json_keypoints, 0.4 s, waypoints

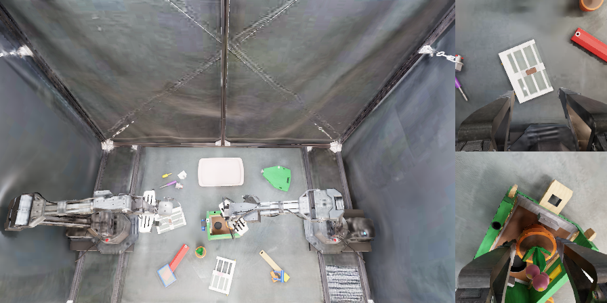R 20 -40 60, 0 -2 -100, -82 -57 1, 44. L 26 248 164, 1 -34 -94, -100 0 -1, 51. Camera -208 8 1243, 44 -2 -90, 0 -100 3
{"right": {"points": [19.8, -38.3, 180.2, 46.1, -21.8, 59.9, -6.1, -58.6, 60.5]}, "left": {"points": [24.6, 288.9, 277.2, -10.2, 248.0, 164.1, 61.2, 248.2, 164.6]}}

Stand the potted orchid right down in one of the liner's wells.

{"right": {"points": [20.1, -36.3, 174.2, 28.2, -32.4, 54.1, 11.8, -44.0, 54.3]}, "left": {"points": [24.3, 290.6, 276.7, -9.5, 248.3, 164.0, 61.0, 248.7, 164.7]}}
